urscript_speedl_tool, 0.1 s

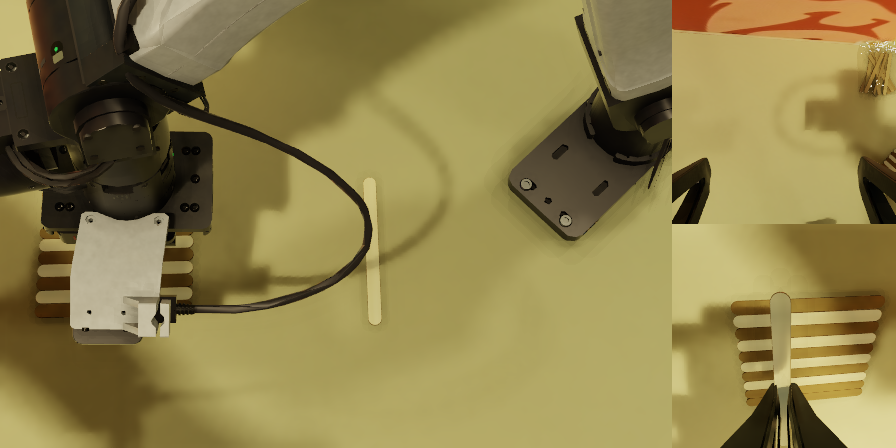R -138 687 236, -10 100 -2, -100 -10 -3, 8. L -455 428 69, -33 88 34, 71 -1 70, 98. Camera 737, 0 94 33, 100 0 0

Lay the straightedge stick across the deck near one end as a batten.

speedl(in_tool([0.000, 0.000, 0.000, 0.00, 0.00, 0.00]), a=5) # right
rq_move(244) # right
speedl(in_tool([0.000, 0.000, 0.000, 0.00, 0.00, 0.00]), a=5) # left
rq_move(0) # left
